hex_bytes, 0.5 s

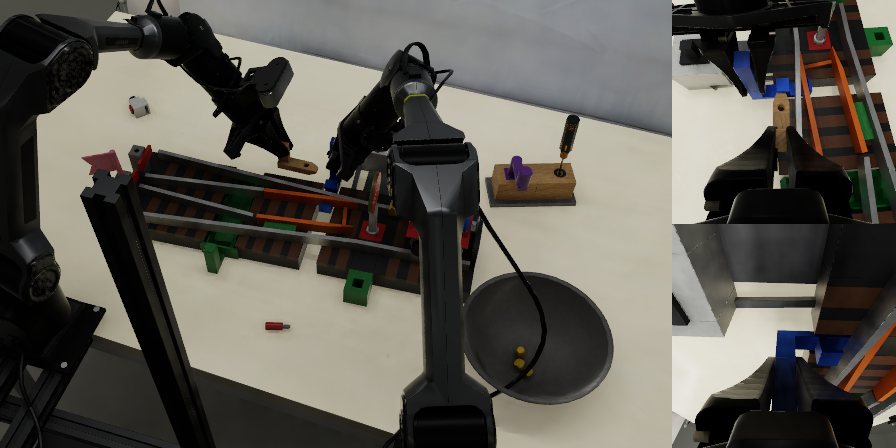R -1 899 853, -45 88 12, -25 0 -97, 16. L -85 855 841, 60 78 -18, -31 1 -95, 9. Camera 960, 0 78 63, 100 0 0

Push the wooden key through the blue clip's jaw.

800800800800800800FFF80180C810800800800FFF
